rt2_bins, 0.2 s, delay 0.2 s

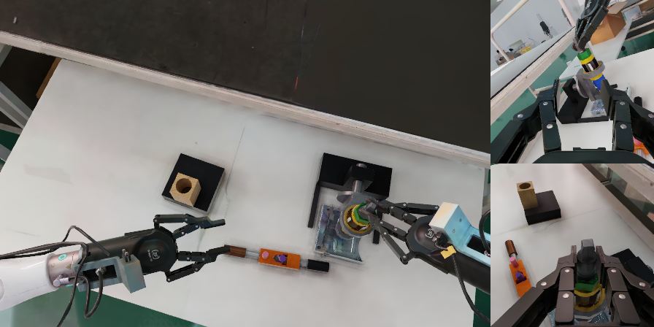R 451 -186 216, 41 79 -45, 89 -46 0, 20. L 344 70 230, 40 -92 0, -80 -35 -49, 46. Camera 232 5 931, 34 7 -94, 20 -98 0

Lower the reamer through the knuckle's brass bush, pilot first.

0 129 129 129 127 127 127 161 128 128 128 128 128 128 135
